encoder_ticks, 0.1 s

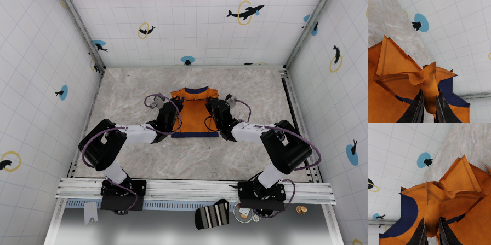R joints 39 93 41 30 24 76, 394 -92 151, 92 19 -34, -23 -46 -86, 11. L joints -42 94 41 34 -29 -75, 385 72 167, 95 -18 -27, 16 -45 88, 11. Camera -184 -4 949, 49 4 -87, 3 -100 -3
2490,3102,2512,2389,2321,2908,11,1565,3115,2513,2439,1713,1190,11

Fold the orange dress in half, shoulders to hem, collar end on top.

2548,3065,2429,2458,2412,2946,0,1506,3116,2455,2486,1613,1147,0
